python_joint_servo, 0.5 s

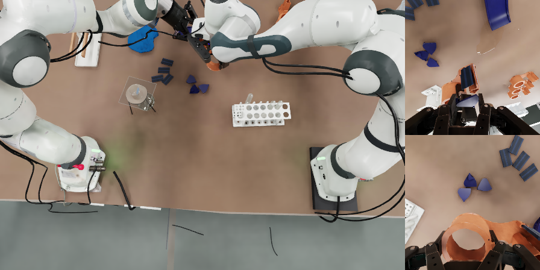R joints 37 25 17 -105 -8 129 -70, 391 -24 149, -2 -1 -100, 80 60 -2, 77. L joints -23 13 -16 -120 -50 144 -66, 458 57 228, -5 -61 -79, 92 -33 20, 42. Camera -185 8 1154, 25 1 -97, 3 -100 -1
right.servo_j([0.649, 0.440, 0.294, -1.834, -0.140, 2.243, -1.225])
right.gripper.move(0.077)
left.servo_j([-0.406, 0.232, -0.286, -2.094, -0.873, 2.509, -1.144])
left.gripper.move(0.042)

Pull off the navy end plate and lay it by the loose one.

right.gripper.move(0.038)
left.servo_j([-0.366, 0.064, -0.260, -2.208, -0.783, 2.378, -1.097])
left.gripper.move(0.002)
